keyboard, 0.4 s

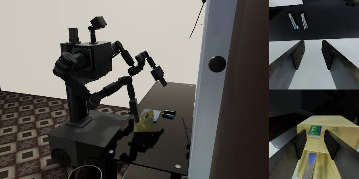R 19 705 1270, 20 95 -25, 6 24 97, 35. L 254 545 1623, 53 82 -20, 36 0 93, 34. Camera 775, 0 34 94, 100 0 0

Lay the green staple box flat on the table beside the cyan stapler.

R> d1 f3 s1 L> x1
